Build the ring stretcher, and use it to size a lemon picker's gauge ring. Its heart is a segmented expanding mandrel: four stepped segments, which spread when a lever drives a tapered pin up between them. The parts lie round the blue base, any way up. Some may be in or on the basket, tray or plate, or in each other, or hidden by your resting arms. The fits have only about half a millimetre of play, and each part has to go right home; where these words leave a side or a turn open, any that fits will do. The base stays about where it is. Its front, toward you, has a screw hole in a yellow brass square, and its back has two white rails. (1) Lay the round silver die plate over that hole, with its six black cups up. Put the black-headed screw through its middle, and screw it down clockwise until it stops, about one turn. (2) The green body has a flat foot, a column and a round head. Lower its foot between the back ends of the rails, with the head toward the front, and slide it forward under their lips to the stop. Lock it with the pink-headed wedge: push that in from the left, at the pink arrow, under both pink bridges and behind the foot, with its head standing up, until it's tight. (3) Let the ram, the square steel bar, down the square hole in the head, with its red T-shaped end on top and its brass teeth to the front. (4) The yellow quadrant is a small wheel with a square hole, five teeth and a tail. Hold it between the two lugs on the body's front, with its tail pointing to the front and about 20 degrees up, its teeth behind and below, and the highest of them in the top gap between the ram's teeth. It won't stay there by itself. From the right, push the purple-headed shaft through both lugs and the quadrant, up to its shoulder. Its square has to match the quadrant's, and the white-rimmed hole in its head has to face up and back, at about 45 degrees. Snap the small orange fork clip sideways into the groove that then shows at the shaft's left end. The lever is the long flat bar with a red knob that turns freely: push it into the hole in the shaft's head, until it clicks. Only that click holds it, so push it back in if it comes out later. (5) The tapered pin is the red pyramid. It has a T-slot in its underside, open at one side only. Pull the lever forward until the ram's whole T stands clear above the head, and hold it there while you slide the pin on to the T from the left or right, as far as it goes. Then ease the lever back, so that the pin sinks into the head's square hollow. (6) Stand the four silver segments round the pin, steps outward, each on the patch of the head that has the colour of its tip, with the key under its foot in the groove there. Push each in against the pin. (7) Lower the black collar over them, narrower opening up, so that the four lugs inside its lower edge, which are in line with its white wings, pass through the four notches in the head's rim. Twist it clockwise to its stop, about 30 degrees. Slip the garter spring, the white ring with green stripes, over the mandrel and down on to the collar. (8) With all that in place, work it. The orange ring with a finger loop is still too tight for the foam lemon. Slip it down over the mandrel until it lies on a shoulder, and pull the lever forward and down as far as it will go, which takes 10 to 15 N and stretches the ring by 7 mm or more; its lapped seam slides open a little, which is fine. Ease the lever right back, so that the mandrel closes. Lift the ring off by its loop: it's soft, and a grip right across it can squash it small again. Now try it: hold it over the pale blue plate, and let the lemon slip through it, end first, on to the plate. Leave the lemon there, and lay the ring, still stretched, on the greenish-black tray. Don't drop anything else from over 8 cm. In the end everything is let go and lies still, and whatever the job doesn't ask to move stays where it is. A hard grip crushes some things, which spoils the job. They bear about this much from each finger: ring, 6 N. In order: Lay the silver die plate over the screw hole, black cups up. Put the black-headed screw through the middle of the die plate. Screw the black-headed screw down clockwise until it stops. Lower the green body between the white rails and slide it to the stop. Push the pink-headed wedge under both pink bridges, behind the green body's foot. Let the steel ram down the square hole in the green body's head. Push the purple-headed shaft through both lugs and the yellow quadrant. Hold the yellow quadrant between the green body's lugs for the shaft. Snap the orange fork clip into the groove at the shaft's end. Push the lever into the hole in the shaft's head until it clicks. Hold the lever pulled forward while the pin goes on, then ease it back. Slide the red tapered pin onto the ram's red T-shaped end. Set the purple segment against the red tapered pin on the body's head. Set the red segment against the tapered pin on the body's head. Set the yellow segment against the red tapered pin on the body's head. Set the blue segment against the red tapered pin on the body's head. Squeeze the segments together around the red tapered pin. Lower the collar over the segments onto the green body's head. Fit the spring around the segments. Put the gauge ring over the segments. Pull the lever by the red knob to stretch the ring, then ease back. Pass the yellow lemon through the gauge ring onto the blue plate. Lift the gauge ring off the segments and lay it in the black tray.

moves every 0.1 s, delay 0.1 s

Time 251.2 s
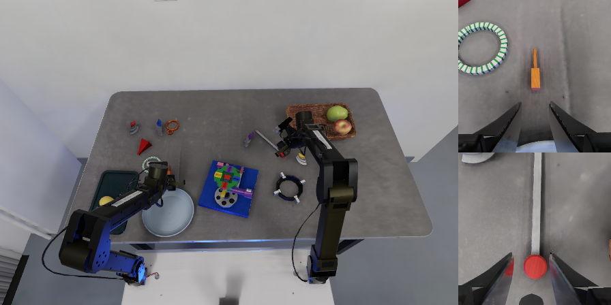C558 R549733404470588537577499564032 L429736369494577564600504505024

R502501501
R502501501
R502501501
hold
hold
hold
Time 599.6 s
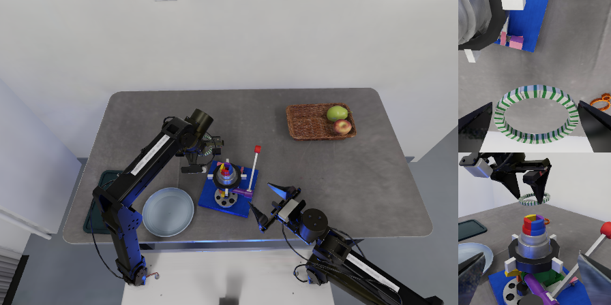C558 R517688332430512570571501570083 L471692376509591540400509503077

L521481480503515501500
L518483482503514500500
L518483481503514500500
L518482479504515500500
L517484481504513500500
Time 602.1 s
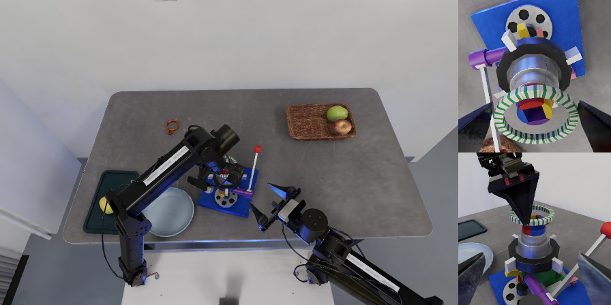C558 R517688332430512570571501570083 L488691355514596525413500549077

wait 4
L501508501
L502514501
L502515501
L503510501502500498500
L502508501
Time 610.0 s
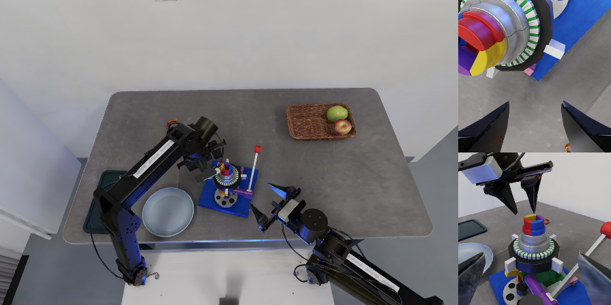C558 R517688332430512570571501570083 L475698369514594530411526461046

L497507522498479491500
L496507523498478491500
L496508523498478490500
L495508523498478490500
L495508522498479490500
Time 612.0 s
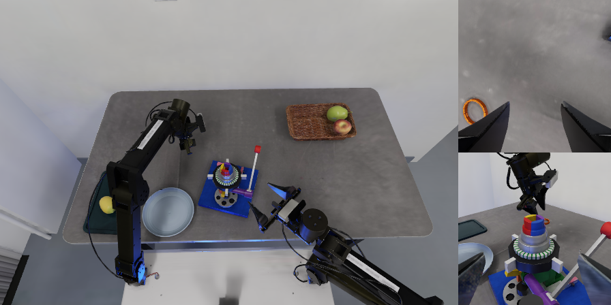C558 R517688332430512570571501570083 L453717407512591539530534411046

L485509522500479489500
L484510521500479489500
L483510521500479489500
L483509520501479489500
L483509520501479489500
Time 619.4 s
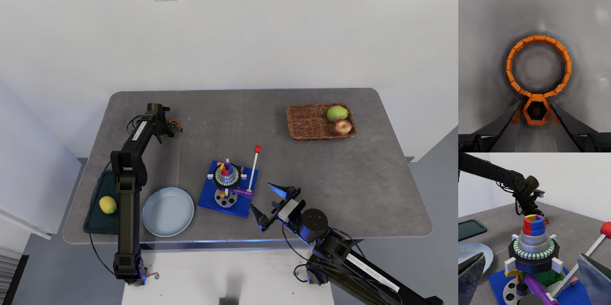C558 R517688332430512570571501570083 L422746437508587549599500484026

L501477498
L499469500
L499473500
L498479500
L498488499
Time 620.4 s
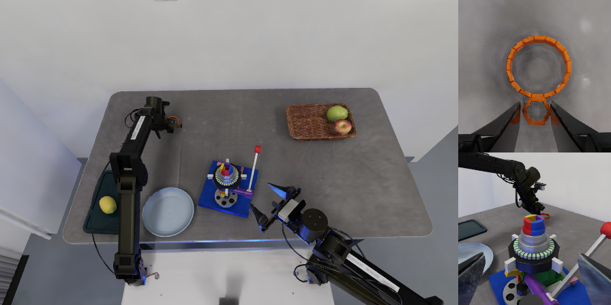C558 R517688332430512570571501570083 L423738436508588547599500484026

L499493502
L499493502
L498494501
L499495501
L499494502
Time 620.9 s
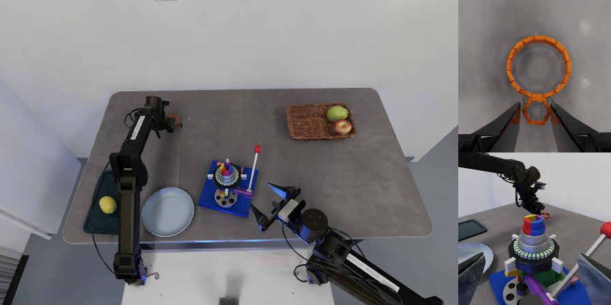C558 R517688332430512570571501570083 L423738436508588547599500484026

L498493502
L499494502
L499495501
L498495501
L498494502
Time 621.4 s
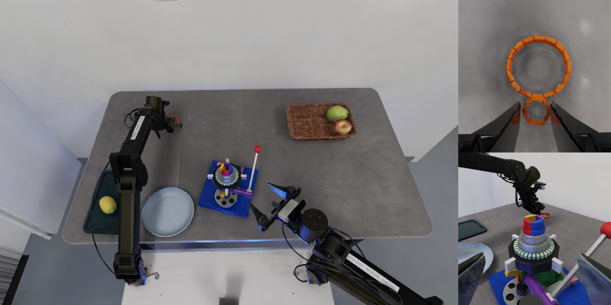C558 R517688332430512570571501570083 L423738436508588547599500484026

L499492503
L499493502
L498495501
L499495502
L499493503
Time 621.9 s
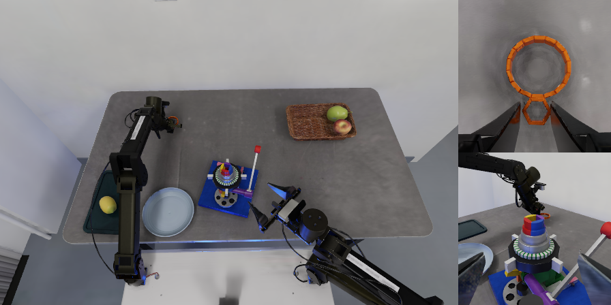C558 R517688332430512570571501570083 L423738436508588547599500484026

L499493502
L499494502
L498494502
L499494502
L499495501
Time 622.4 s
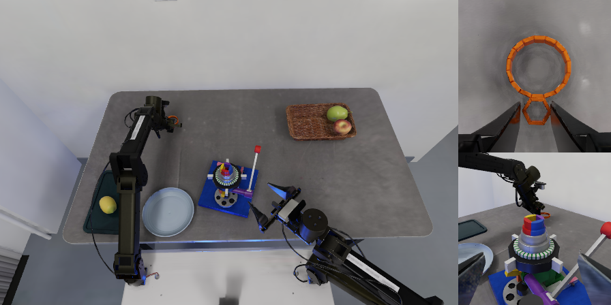C558 R517688332430512570571501570083 L423737436508588547599500484026

L499495501
R494497504500498502500 L509489497
R489494509500496504500 L519482493500500500500
R485491512501493506500 L527475489
R484489512502491508500 L531472486
R484488512502491508500 L528473485500499500500
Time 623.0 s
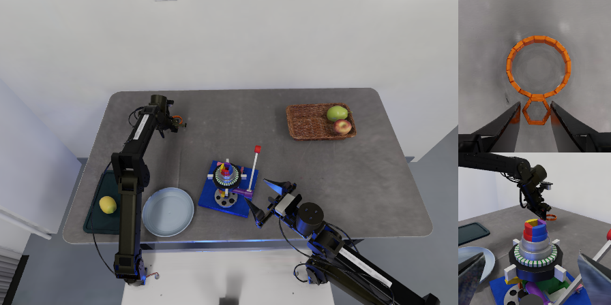C558 R514688336427510567568503573083 L430733433508588546599499483026

R486490512502491508500 L526475484
R489492512502491507500 L524476482
R490492512503491507500 L525474482500499500500
R493495511503490506500 L524474481
R495496511504490506500 L524475479
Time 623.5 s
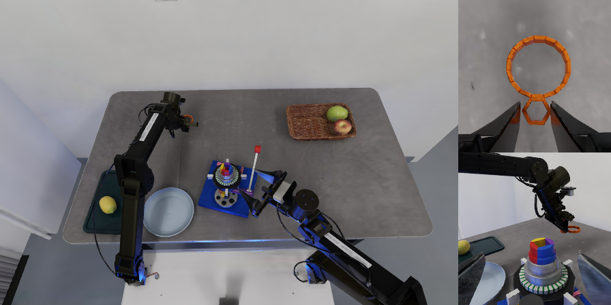C558 R508686343419502558558508581083 L444723425509589545598499483026

R496498510504490505500 L523475478
R499501509504490504500 L522475477500499501500
R502503508503491503500 L521476476
R503504507503491503500 L520476475
R505507505503490502500 L519474475
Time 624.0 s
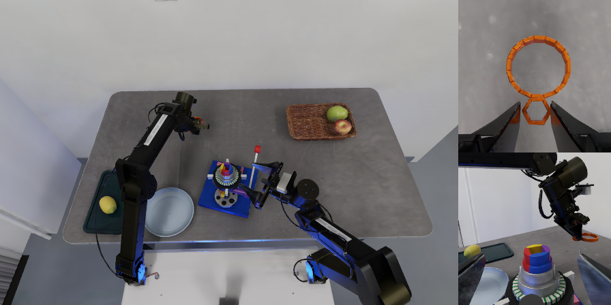C558 R508688349412494547546507588083 L457714414509589544598499482026

R507510504504490501500 L517475474
R508511503504490501500 L516476473
R509512501503491500500 L515477471
R511513499503491499500 L514477471
R511514499502491499500 L514476471
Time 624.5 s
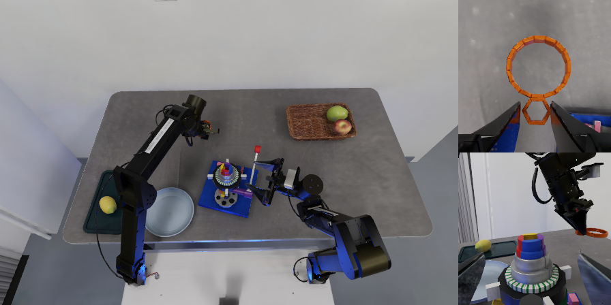C558 R512693352407491534534503594083 L467704401509589544598499482026

R508512498501493499500 L511477470
R505507498501496499500 L510477468
R504506498500497499500 L509477468
R503505499 L507478468
R501504499 L505479467
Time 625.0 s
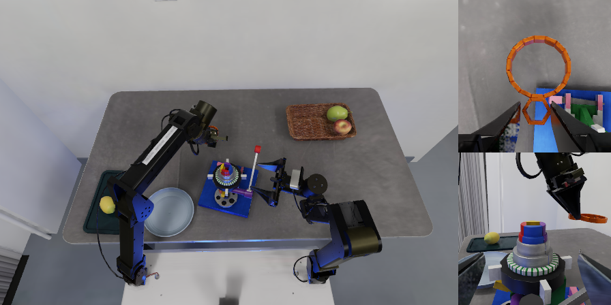C558 R515696352404492527527500596083 L474695387509589544598499482026

R500503500 L504478467
R500503500 L502478466
R501502500 L501480465502499501500
R500502500 L499481466
R500502500 L505488466503499500500
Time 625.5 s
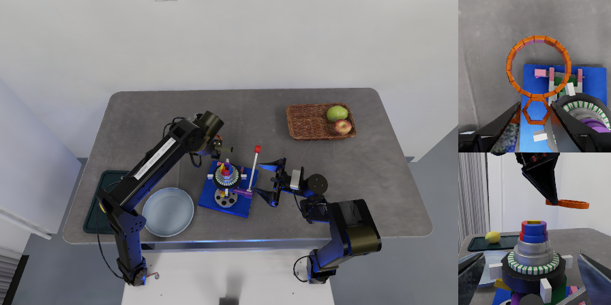C558 R515697351404492527527500596083 L478687370509589544598500481026

R500503500 L509495466504499500500
R500503500 L509497474504499500500
R500503500 L510500482504498499500
R500503500 L509503488505498498500
R500502500 L509504489504499498500
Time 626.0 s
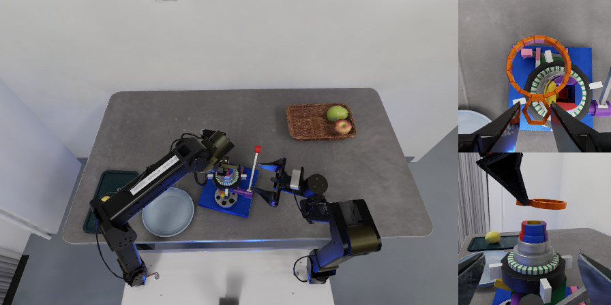C558 R515697352404492527527500596083 L483688357509588546598501480026

L508501492504499498500
L506499494504498499500
L504498496504498499500
L502497498504499499500
L501497498503499499500
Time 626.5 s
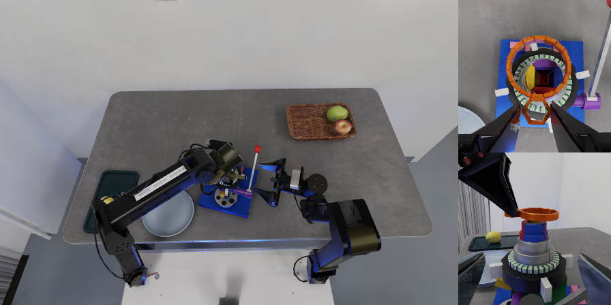C558 R515697352404492526526500596083 L488691352510587548598500480026

L500496498503499499500
L501497497503499499500
L501497497504499499500
L500497498504499499500
L499495501503499499500
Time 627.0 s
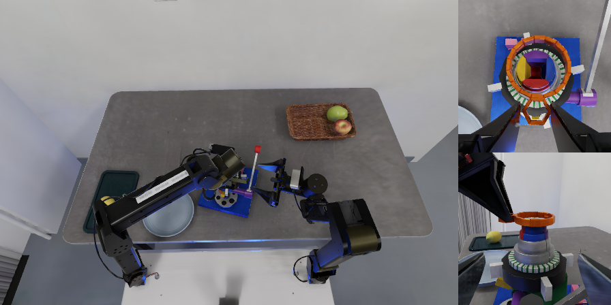C558 R515697352404492526526501596083 L489693349510587549598500479026

L498493503503498499500
L498493503502499499500
L497493503
L497494502
L497495502
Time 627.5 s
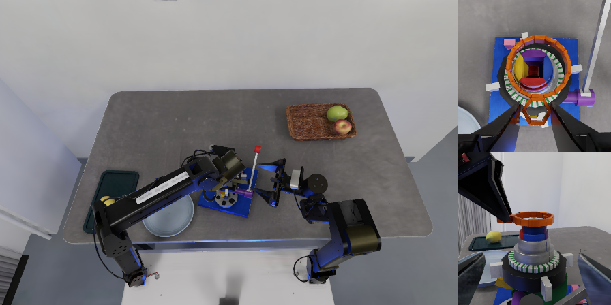C558 R515697352404492526526501596083 L490692349511586549598500480026

L498495502
L498495502
L498495502
L498495502
L498495502
L498495501
L498496501
L498497501
L499498501
L499498501
L499498501
L499498501
L499499501
L499499501
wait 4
L498501501
L497503500500499501500
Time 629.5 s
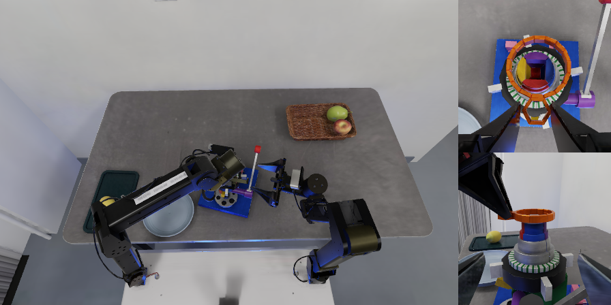C558 R515697352404492526526501596083 L489691350511586550598499480026

L498507500
L499510500
L500508500
L500506500
L500507500
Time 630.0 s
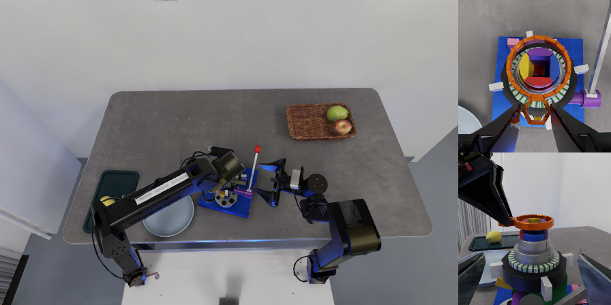C558 R515697352404492526526501596083 L489694350509586550598501481026

L500509500
L501506501
L501504501
L500504500
L500504500
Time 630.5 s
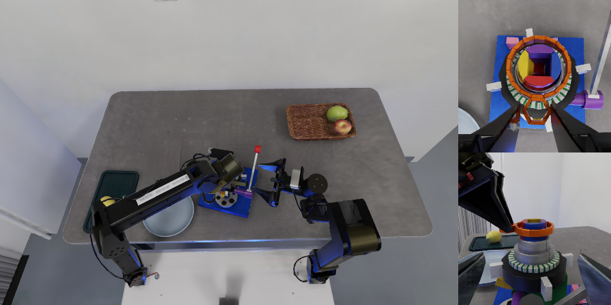C558 R515697352404492526526501596083 L489697350509586550598500481026

hold
hold
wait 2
L500502499
L500503499
L501504499500500501500
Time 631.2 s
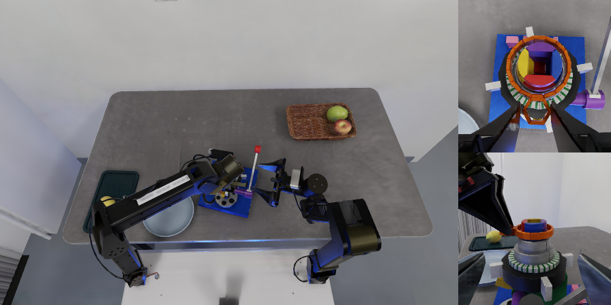C558 R515697352404492526526501596083 L489698350509586550598500481026

L501505499
L501507500
L501509500
L500506500
L500506499
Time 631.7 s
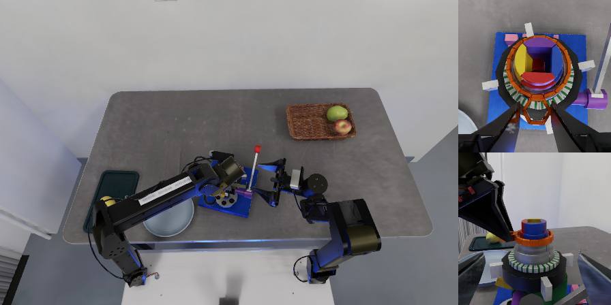C558 R515697352404492526526501596083 L489700350509586550598501481026

L500507499
L500505500
L500503500
L500503499
L500503500
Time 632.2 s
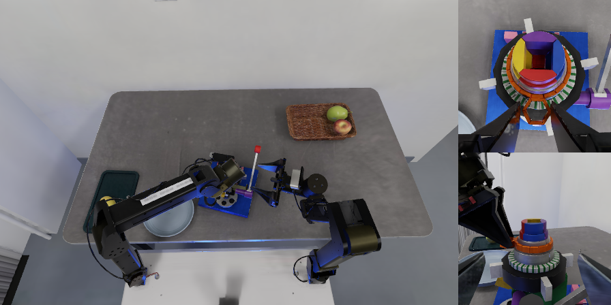C558 R515697352404492526526501596083 L489703350509586550598501481026

hold
hold
hold
L500500499499500500525
L500500499499500500525
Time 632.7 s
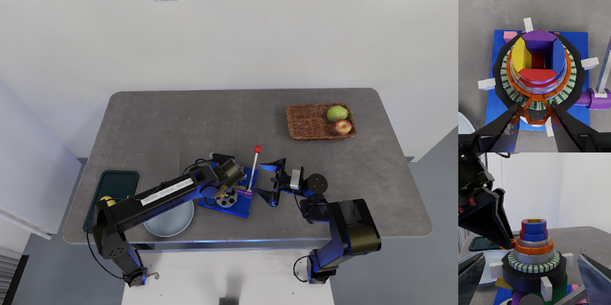C558 R515697352404492526526501596083 L489703350509586550598501481030

L500501499499501500516
hold
hold
hold
hold
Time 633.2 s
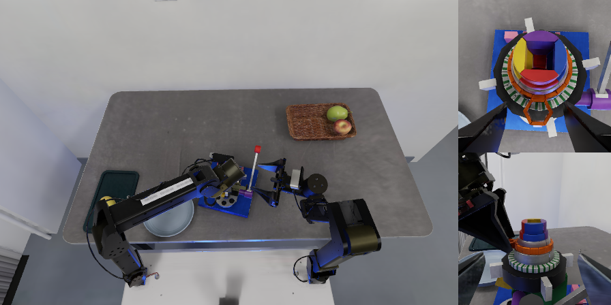C558 R515697352404492526526501596083 L489703350509586550598501481050

hold
hold
hold
hold
R503499503500502499500 L499493496
R506498506500503498500 L498487493
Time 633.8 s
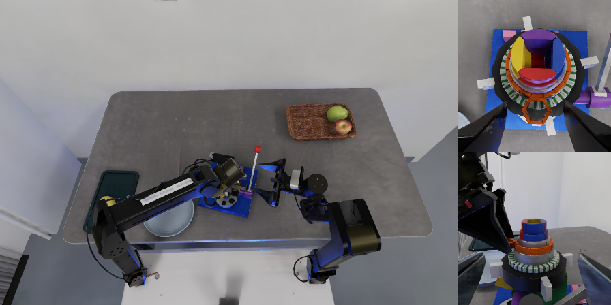C558 R515697352404492527527501596083 L489703350509586550598501480050

R510497509499505496500 L498479490
R512497510498506494500 L499474488
R513496509498506493500 L509474499503500500500
R513498507497506493500 L518476511506500499500
R508500503498504496500 L514489512505500500500
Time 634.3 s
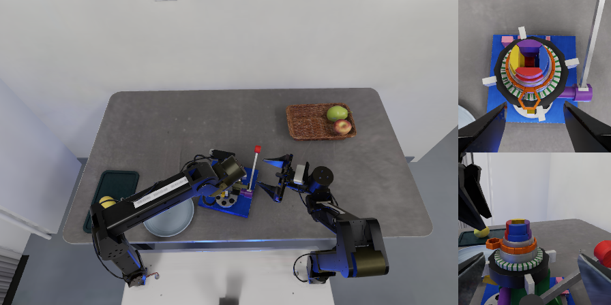C558 R520694355406499534534500594083 L492692347512585551598499479050

R507501501498503496500 L515493515505500501495
R509498500499503496500 L521490521506501500495
R510497500499504495500 L525490524507502499500
R509497497499504495500 L525494526508502499500
R509497496499503495500 L527498528509501499500
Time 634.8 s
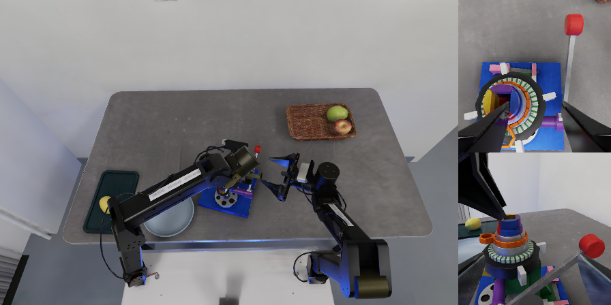C558 R525693355408506539539501592083 L501688356515580558597499477046

R509497496499503495500 L526501528508501499500
R509498493498503495500 L526504528508501498500
R509497490498503495500 L526505529509501498500
R507498491498503496500 L523506525508500499500
R508497487498503495500 L517505519506500499500
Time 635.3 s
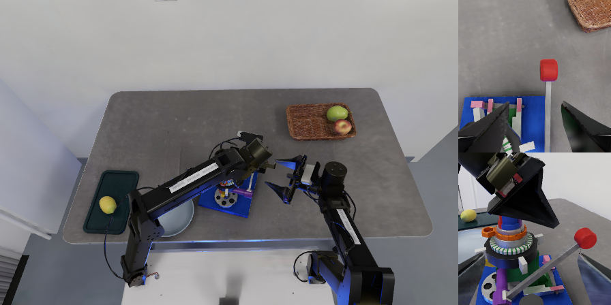C558 R529691352411514543544500590083 L513690368518572567597499475046

R509496483498503494500 L512503515505500499500
R509496477497503493500 L507501510503500499500
R508498474496502493500 L504501505
R506499471496502494500 L502501502
R504500471497502495500 L502501502
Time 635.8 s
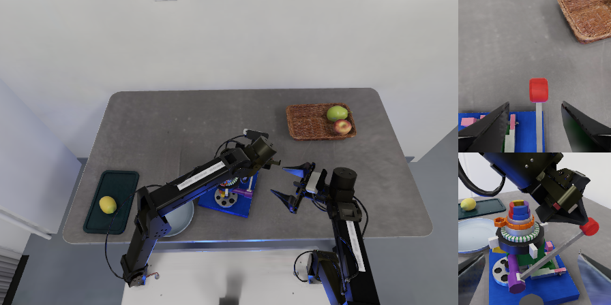C558 R533688342415523547548500588083 L517691372519569570597499474046

R502500479498501496500 L501501502
R501500483499500497500
R500500485499500497500
R500499486
R500499488499500498500
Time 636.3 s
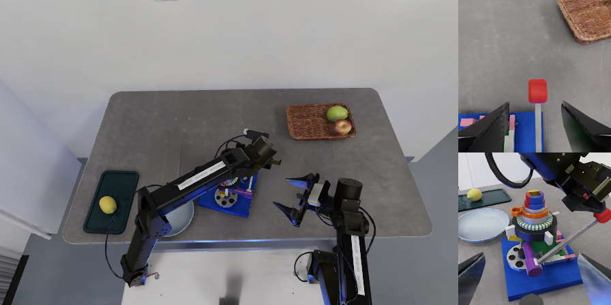C558 R534688333417529547549500587083 L517691372519569570597499474046

R500499490
R500499492
R500499492500500498500
R499498491
R499499491
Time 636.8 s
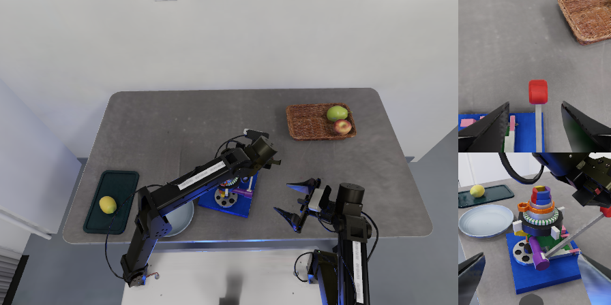C558 R534688329418532547550501587083 L517691373519569570597499474046

R500500495
R500499498
hold
hold
hold
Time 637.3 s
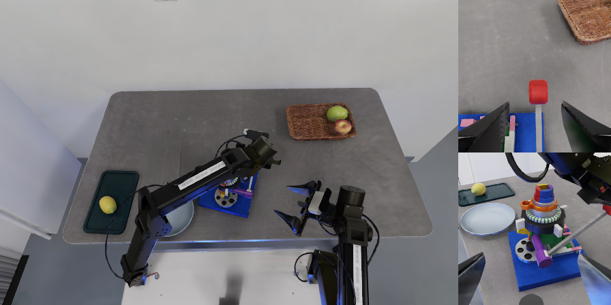C558 R534688327418532547550501587083 L517691373519569570597500474046

hold
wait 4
L502504504
L504508508
L505511511
L505509510
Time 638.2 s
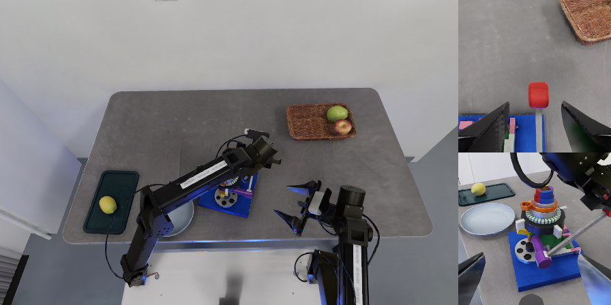C558 R534688327418532547550500587083 L518693375518569570597500475046

L505506508
L504505506
L504505505
L504505505
L504506504
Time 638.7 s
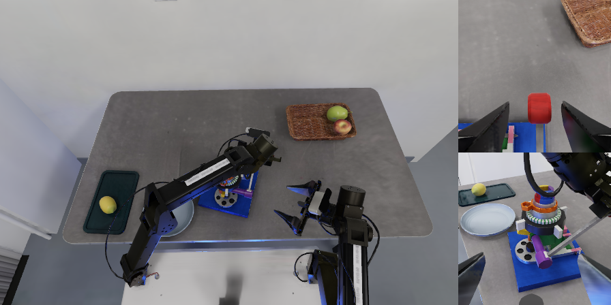C558 R534688327418532547550500587083 L519696379518569571597500475046

L504504504
L503503504
L503502502
L502501500
L502500499499501499460
